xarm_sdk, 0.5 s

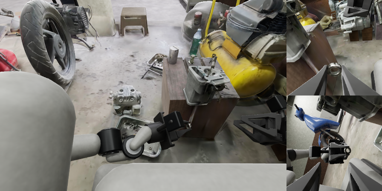R 291 -221 369, 35 94 3, 29 -8 -95, 39. L 303 -74 321, 29 -94 -19, -93 -24 -28, 21. Base. Camera 66 61 723, 68 1 -73, 1 -100 -1
right.set_servo_cartesian([291.0, -221.2, 369.3, -88.1, -17.4, -21.3])
right.set_gripper_position(368)
left.set_servo_cartesian([302.9, -73.6, 321.1, -124.7, -70.1, -129.5])
left.set_gripper_position(197)
base.move(0.0, 0.0, 0.0)

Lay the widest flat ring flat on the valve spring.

right.set_servo_cartesian([277.4, -203.2, 360.5, -84.4, -14.0, -21.3])
right.set_gripper_position(377)
left.set_servo_cartesian([291.1, -95.4, 345.6, -107.0, -74.1, -144.8])
left.set_gripper_position(102)
